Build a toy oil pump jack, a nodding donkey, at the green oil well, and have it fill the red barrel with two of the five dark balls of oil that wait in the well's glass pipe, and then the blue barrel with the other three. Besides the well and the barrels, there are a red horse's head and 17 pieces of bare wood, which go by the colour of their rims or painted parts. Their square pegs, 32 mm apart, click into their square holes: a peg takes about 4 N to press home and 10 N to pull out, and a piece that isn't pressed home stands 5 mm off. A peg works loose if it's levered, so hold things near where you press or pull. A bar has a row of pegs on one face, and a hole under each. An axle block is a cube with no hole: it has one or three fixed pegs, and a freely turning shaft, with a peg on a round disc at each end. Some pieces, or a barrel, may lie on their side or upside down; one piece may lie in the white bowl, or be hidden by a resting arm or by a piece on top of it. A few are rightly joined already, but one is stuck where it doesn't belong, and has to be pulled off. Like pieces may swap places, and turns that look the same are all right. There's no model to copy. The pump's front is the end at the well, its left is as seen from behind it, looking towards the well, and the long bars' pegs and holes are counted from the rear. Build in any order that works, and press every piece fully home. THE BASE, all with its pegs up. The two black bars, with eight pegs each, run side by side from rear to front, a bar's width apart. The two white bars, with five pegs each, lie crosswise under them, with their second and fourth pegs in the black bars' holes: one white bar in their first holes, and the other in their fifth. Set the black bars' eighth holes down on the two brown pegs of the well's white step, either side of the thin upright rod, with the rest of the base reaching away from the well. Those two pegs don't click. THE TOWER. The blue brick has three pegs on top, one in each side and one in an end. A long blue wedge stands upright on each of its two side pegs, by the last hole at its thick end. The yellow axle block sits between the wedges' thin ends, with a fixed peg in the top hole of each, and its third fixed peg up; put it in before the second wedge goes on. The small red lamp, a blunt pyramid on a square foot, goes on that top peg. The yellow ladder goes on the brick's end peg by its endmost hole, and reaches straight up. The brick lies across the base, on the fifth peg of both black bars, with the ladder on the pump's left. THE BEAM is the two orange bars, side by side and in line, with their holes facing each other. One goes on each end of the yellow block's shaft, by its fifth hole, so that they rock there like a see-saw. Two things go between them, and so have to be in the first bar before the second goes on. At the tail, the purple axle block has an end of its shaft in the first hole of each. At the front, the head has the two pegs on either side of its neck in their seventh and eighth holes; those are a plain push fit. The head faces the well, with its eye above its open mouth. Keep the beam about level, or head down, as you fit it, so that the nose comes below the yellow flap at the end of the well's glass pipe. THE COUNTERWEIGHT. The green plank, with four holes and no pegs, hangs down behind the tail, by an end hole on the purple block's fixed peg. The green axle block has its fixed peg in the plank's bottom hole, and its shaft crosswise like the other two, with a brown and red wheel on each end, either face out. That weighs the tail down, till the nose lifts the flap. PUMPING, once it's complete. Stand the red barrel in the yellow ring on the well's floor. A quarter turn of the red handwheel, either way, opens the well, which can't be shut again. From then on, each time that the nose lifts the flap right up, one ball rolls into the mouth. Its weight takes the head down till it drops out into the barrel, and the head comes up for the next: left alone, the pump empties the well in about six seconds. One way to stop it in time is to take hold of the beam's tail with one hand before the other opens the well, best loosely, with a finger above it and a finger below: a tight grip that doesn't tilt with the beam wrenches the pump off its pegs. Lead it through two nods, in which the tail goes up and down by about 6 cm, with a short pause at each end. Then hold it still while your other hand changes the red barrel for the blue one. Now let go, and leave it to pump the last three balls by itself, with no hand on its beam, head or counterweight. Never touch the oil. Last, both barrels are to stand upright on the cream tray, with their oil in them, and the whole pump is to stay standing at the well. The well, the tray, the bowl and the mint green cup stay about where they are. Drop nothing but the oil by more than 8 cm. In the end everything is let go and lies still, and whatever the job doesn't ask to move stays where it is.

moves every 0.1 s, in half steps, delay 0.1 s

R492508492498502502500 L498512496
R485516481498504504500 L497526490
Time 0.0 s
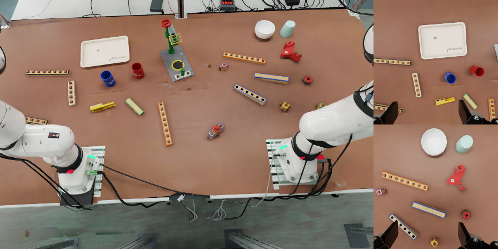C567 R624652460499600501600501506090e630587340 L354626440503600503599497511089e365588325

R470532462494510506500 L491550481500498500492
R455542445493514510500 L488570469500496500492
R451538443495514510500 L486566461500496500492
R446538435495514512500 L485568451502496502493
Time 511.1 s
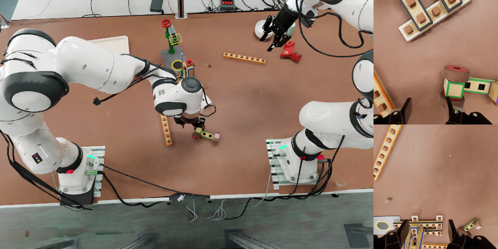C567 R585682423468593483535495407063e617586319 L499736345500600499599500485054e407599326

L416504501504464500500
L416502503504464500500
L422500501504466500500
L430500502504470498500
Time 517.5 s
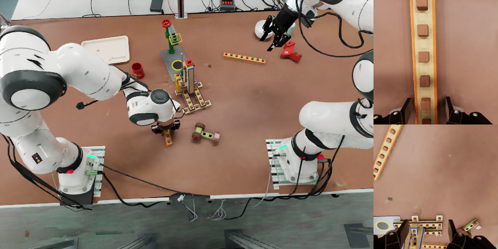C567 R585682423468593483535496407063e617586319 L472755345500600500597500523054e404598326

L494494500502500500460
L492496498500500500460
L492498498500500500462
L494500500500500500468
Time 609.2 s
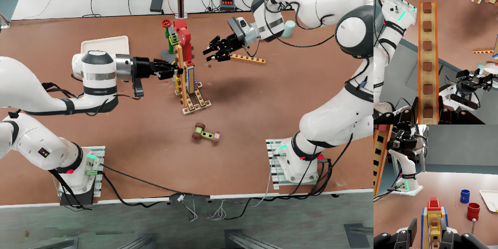C567 R518692417409525466466505594040e620596359 L493661374594529518470544585031e364587287

R501536514504494500500
R501534512504494500500
R501532510504494500500
R501534510506494502500
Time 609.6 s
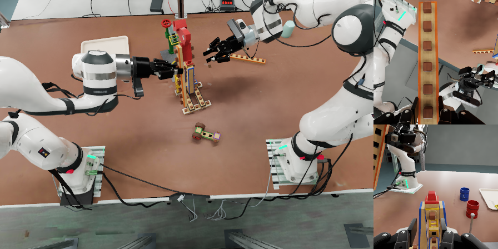C567 R519696418409525466466504594040e620597362 L493661374594529518470544585031e364587287

R501534510504494502500
R499528510504494502500
R500524508502494500500
R500518508502494500500
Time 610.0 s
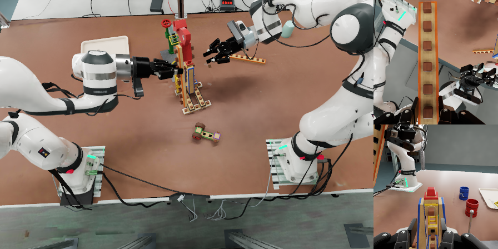C567 R519698419409525467466503594040e620598364 L493661374594529518470544585031e364587287

R500516506502494500500
R500516506502494500500
R500516504502494500500
R500514504
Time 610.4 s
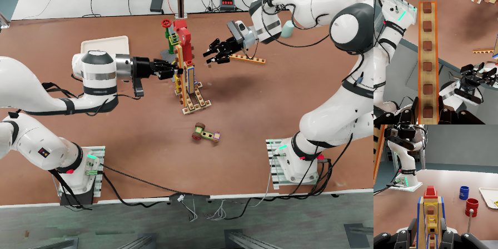C567 R519699419410526466465502594040e620599365 L493661374594529518470544585031e364587287

R498510502
R498506500
hold
R498496496
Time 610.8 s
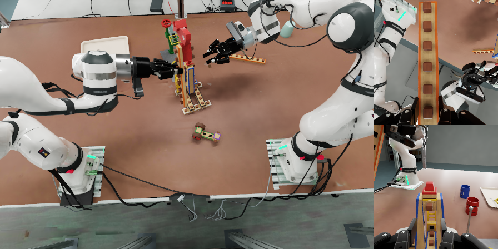C567 R519701420410526465464502593040e620601367 L493661374594529518470544585031e364587287

R500492496
R500492496
R500494496
R502496496
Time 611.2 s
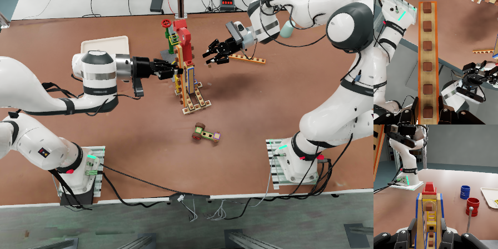C567 R519701420410525464464502593040e620601367 L493661374594529518470544585031e364587287

R502496496
R502496498
R502498498
R496500496
R490502491
R477506487
R465510482
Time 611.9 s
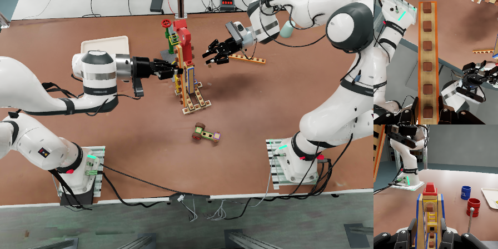C567 R518701420410525464463502593040e619601367 L493661374594529518470544585031e364587287

R457514481
R455516487
R456516493500508500500
R460516498500510502500
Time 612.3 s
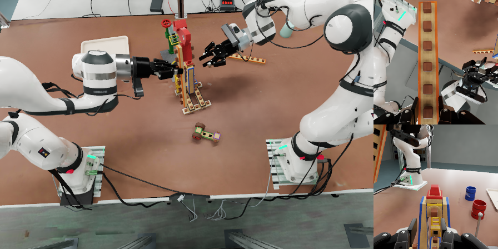C567 R514701416412526461460501592040e617601367 L493661374594529518470544585031e364587287

R464516502500510502500
R468518502500510502500
R472516502500508502500
R472516502498508502500
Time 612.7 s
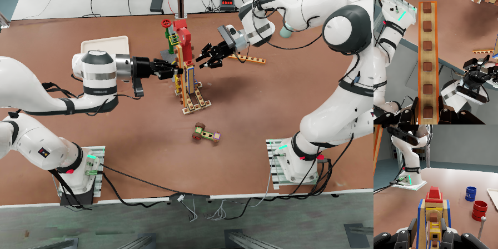C567 R510702414411527462461501592040e616601366 L493661374594529518470544585031e364587287

R472516504498508504500
R474514506498508504500
R475514509500508504500
R477512511500510502500
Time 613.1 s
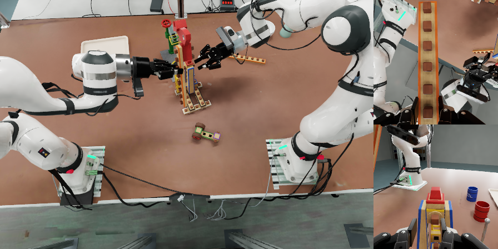C567 R508703413412526461460502592040e615601367 L493661374594529518470544585031e364587287

R479510513500510502500
R481510513500508502500
R483508511500508504500
R483508513500508504500
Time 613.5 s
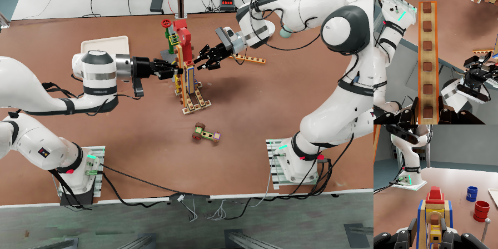C567 R508703413411527462461501592040e615602367 L493661374594529518470544585031e364587287

R485508509500506502500
R492508508
R496502506
R500498506
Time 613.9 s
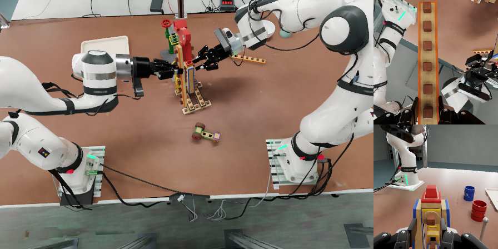C567 R506705414410526464464501593040e615602368 L493661374594529518470544585031e364587287

R502496506
R504496504
R502498502
hold
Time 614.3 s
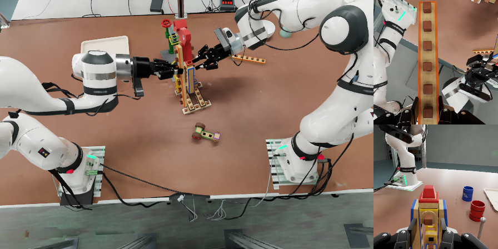C567 R506704415410526465464501593040e615602368 L493661374594529518470544585031e364587287

hold
hold
R500500498500500500461
R502500498500500500461
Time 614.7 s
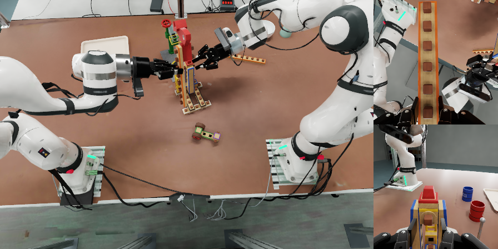C567 R506704415410526465464501593039e615602368 L493661374594529518470544585031e364587287

R502500498500500500462
R502500498500500500478
R502500498500500500488
R502500498500500500488
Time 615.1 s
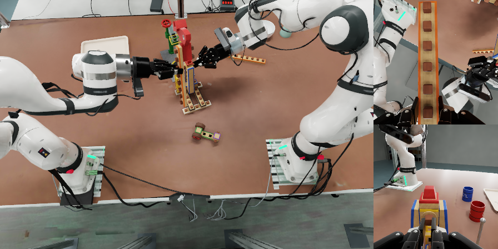C567 R506704415410526465464501593013e615602368 L493661374594529518470543585031e364587287

R502500498500500500488
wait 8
L500486500
L500472500498498498490
L496456504490498495490
L490446505484496493490
L475468517473496488490
L461494524467494484490
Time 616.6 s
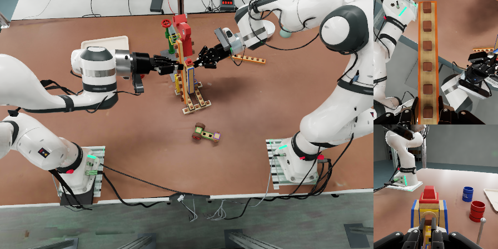C567 R506704414410526465464501593013e615602368 L494657377594528518470547583031e364587288

L452528525463494482490
L450556525461496482490
L457570524461498482490
L460574530461498482490
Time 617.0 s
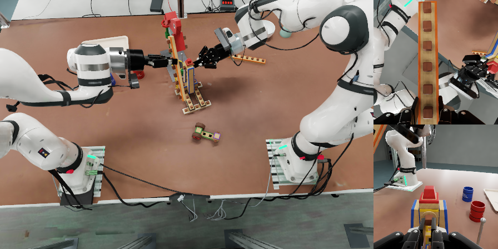C567 R506704414410526465464501593013e615602368 L487660383595524518471561574031e364587291

L462574534461498482490
L464568536463496482490
L464568536461498482490
L464568534461498482490
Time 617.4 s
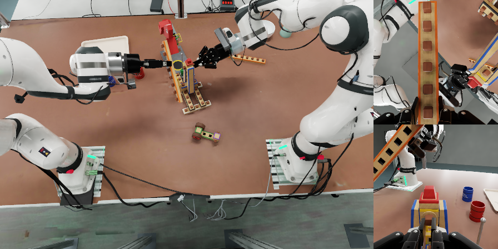C567 R506704414410525465464501593013e615602368 L481671390597520517474574562031e368586300

L464564530461500482490
L464566530461500482490
L464566530461502482490
L466562530463502482490
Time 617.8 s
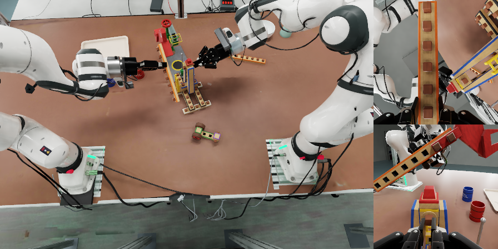C567 R506704414410525465464501593013e615602368 L475683396597516516478585548031e373586313

L468562534461502480490
L470562538461502480490
L474558537463504480490
L492556538459504480490
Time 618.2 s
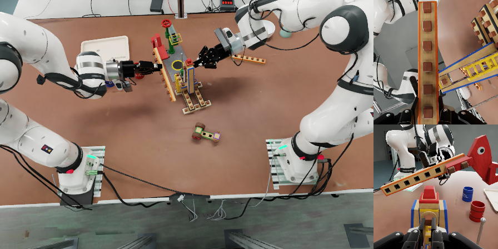C567 R506704414410525465464501593013e615602368 L469694403598511516484593533031e378590327

L510552537455506477490
L542534529457506477490
L561518518463506480490
L568502510469506482490
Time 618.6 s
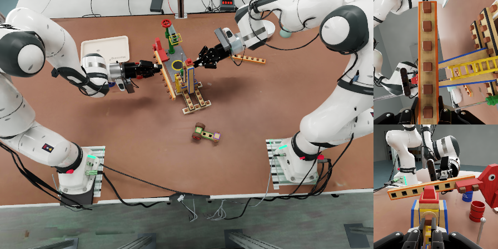C567 R506704414410525465464501593013e615602368 L469704409599507514491598515031e383596341

L560486504477504485490
L552476503481500487490
L544472503485498487490
L540472500485498489490
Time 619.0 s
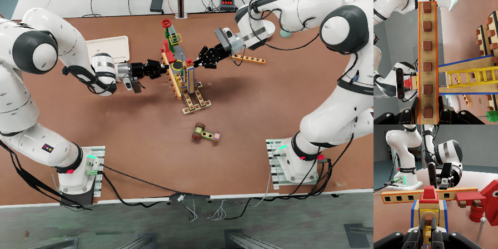C567 R506704414410525465464501593013e615602368 L476706411599505510495600507031e387600347

L536476500487496489490
L532480500486496491490
L530482500488496491490
L524484499488496491490
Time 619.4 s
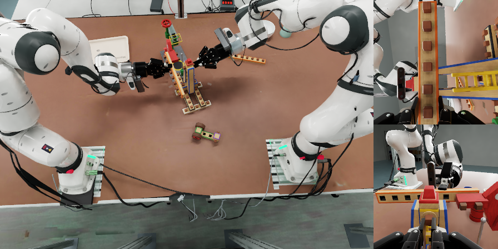C567 R506704414410526465464501593013e615602368 L480705411599503510497600504031e388601347

L524484501490496493490
L524482503490496493490
L522482501490496493490
L518482501490498493490
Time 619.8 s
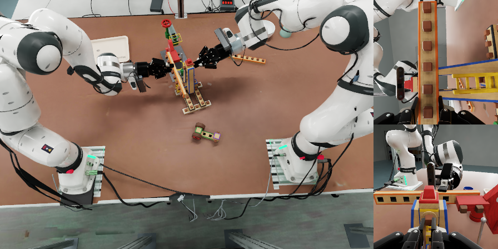C567 R506704414410526465464501593013e615602368 L482705412599502510497600503031e389601348

L514482499492498494490
L512482499492496494490
L512482497492496494490
L510482497492496494490
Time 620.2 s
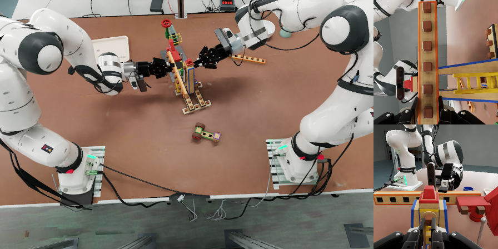C567 R506704414410526465464501593013e615602368 L483705412599502510498600502031e390602348

L510484495492498496490
L504486494496498496490
L500488496
L496490498
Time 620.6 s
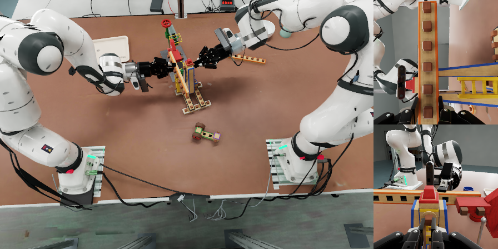C567 R506704414410526465464501593013e615602368 L485704412599500511500600499031e390602348

L496492496
L496492496
L494492496
L494494496
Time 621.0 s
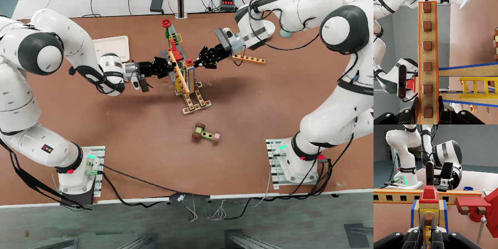C567 R506704414410526465464501593013e615602368 L485704412599500511500600499031e390602348

L494494496
L494494498
L496494498
L496496500
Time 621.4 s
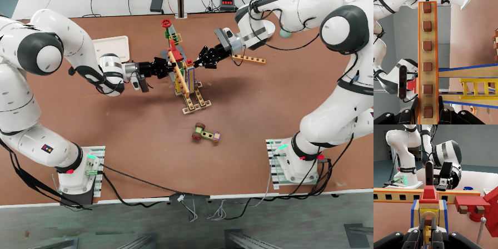C567 R506704414410526465464501593013e615602368 L485703411599500511501600499031e390602348

L496498502
hold
hold
hold
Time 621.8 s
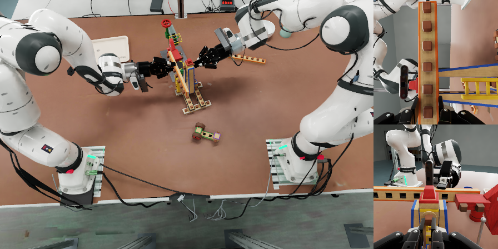C567 R506704414410526465464501593013e615602368 L484703411599499512501600499031e389601347

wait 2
L506502502
L512502505
L518502507
L523502509
L523504509
L523504509
L522508507
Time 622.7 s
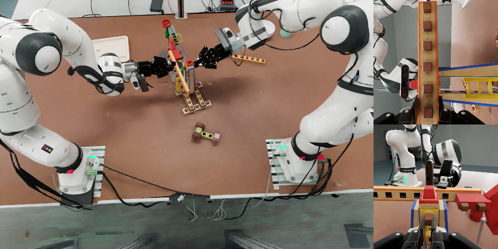C567 R506704414410526465464501593013e615602368 L485702412599499512501600499031e389601347

L522510507
L522510507
L521510509
L521512509
L521512509
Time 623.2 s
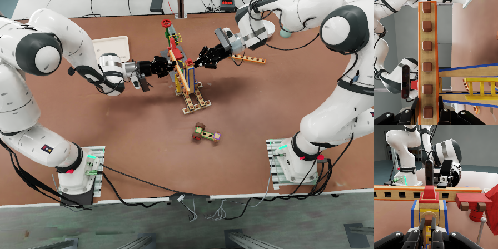C567 R506704414410526465464501593013e615602368 L485701412599498512502600500031e390601347

L523514509
L523514509
L523514509
L523516509
L523516511
L521516509
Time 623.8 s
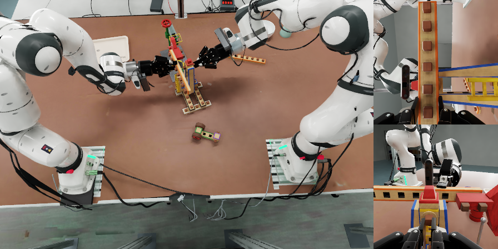C567 R506704414410526465464501593013e615602368 L487701412599499512501600500031e390601347

L516514509
L512516509
L510516509
L510514509
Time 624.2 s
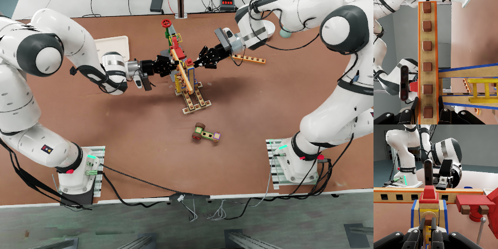C567 R506704414410526465464501593013e615602368 L488701413599499512501600500031e391601347

L510512507
L510510507
L510508507
L510508505
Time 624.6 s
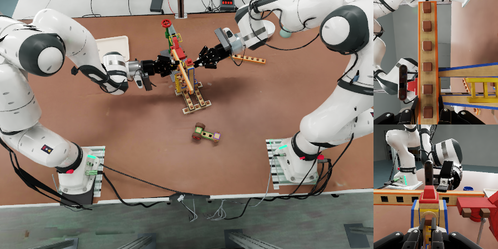C567 R506704414410526465464501593013e615602368 L489702413599499512501600500031e391602348

L508508504
L508508504
L508508504
L508508504
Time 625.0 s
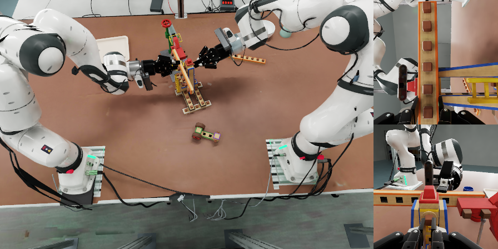C567 R506704414410526465464501593013e615602368 L490702414599499512501600500031e391602348

L508508504
L508506504
L508504504
L508500502
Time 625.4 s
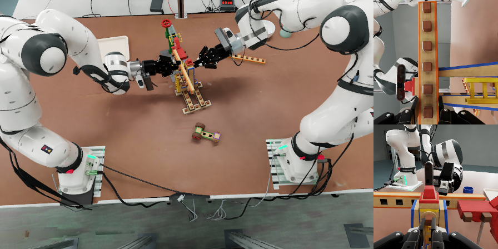C567 R506704414410526465464501593013e615602368 L491703414599500512500600499031e392603348

L504500502
L502500502
hold
hold
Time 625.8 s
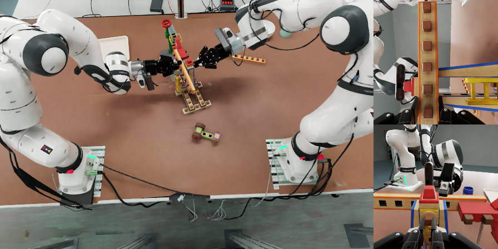C567 R506704414410526465464501593013e615602368 L492703414599500511501600499031e392603349

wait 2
L502500502
L504500502
L506500502
L508500504
R498500500 L510500505
R496500498 L514500505
R492500498 L516500507
R490500495 L520500507
R486500495 L520500507
R482500493 L522500507
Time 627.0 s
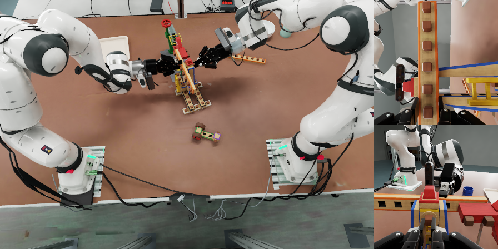C567 R506704414410526465464501593013e615602368 L492703415599500511500600499031e393604349

R480500493 L525500510
R477500491 L529500512
R473500490 L531500512
R471500488 L533500512
R469500486 L535500512
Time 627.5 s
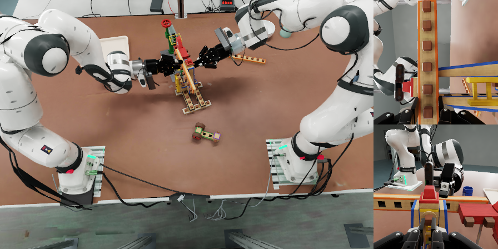C567 R506704414410526465464501593013e615602368 L493703415599500511500600499031e393604349

R467500486 L535500512
R469500486 L535500512
R467500486 L535500512
R469500486 L535500512
R469500486 L535500512
R477500491 L526500508
R482500491 L518500505
R484500493 L516500505
R488500493 L510500503
R492500496 L504500500
R496500498 L500500498
R498500498 L498500498
R502500500 L494500496
R504500500 L490500493
R504500500 L490500493
R504500500 L490500493
R504500500 L490500493
R504500500 L490500493
R504500500 L490500493
R504500500 L490500493
R504500500 L490500495
R504500502 L490500495
R504500502 L490500495
R506500502 L490500495
R506500502 L490500495
R506500502 L492500496
R506500504 L492500498
R506500504 L492500498
R506500504 L492500498
R506500504 L492500498
R506500504 L492500498
R506500504 L492500498
R506500504 L492500498
R506500504 L492500498
R506500504 L492500500
R506500504498500500527 L492500500
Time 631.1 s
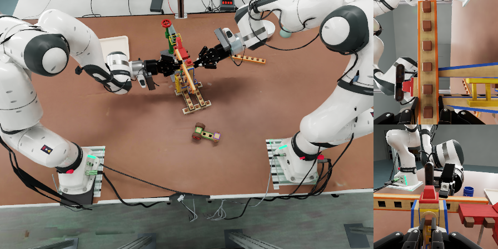C567 R506704414410526465464501593013e615602368 L493703415599499511501600499031e393604349

R506500504498500500527 L492500500
R506500504498500500527 L492500500
R504500504498502500517 L496500498
hold
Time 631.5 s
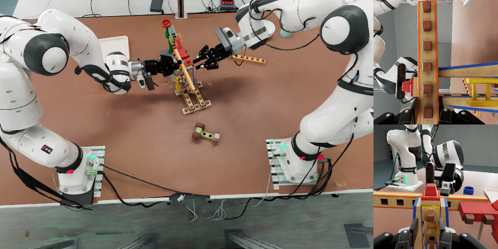C567 R507704415410526465464501593038e615602368 L492703415599499512502600498031e392604349

R496500498
R494500496
R494500496
R494502498
